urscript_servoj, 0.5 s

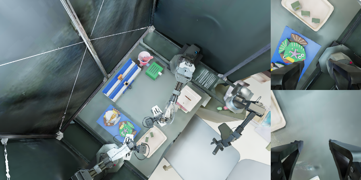R joints 15 28 -13 -19 76 43, -64 9 103, 30 6 -95, 88 -39 25, 51. L joints -17 -34 31 0 92 42, -44 296 232, -1 0 -100, -51 86 0, 52. Camera -40 195 1511, 14 -17 -97, -78 -62 -1
servoj([0.2546, 0.4843, -0.2264, -0.3285, 1.3332, 0.7570]) # right
rq_move(41) # right
servoj([-0.2897, -0.5872, 0.5384, -0.0040, 1.6099, 0.7344]) # left
rq_move(39) # left

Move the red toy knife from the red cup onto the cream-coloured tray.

servoj([0.1554, 0.3787, -0.0969, -0.3127, 1.4920, 0.5054]) # right
rq_move(17) # right
rq_move(36) # left
